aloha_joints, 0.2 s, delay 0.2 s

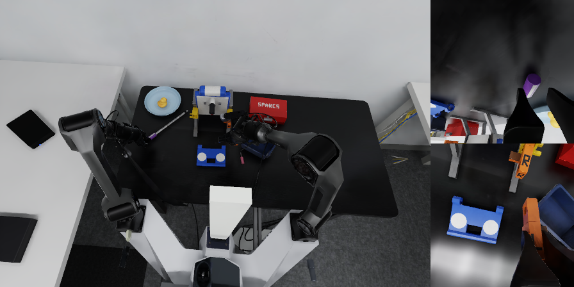R joints 44 107 -64 -21 38 46, 313 -59 152, 35 4 -93, 22 -97 5, 13. L joints 23 121 -50 -69 31 -53, 358 340 44, 36 -35 -86, 69 72 -1, 33. Camera -150 14 988, 46 1 -89, 5 -100 2
[0.409, 2.115, -0.874, -1.201, 0.536, -0.922, 0.33, 0.772, 1.860, -1.125, -0.372, 0.663, 0.804, 0.13]

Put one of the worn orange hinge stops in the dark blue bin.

[0.409, 2.115, -0.874, -1.201, 0.537, -0.922, 0.34, 0.569, 1.879, -1.119, -0.138, 0.684, 0.371, 0.08]
